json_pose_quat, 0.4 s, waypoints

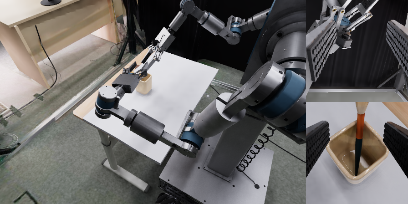R 571 -28 210, 40 49 -78, 77 -63 0, 55. L 529 74 293, 21 -97 -15, 96 24 -16, 51. Camera 87 703 856, 35 -58 -73, -86 -51 0
{"right": {"position": [0.571, -0.028, 0.210], "rotation": [0.142, -0.852, -0.403, -0.302], "gripper": 0.055}, "left": {"position": [0.529, 0.074, 0.293], "rotation": [0.474, 0.423, 0.628, -0.450], "gripper": 0.051}}

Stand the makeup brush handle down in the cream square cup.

{"right": {"position": [0.563, -0.038, 0.232], "rotation": [0.142, -0.852, -0.403, -0.304]}, "left": {"gripper": 0.052}}
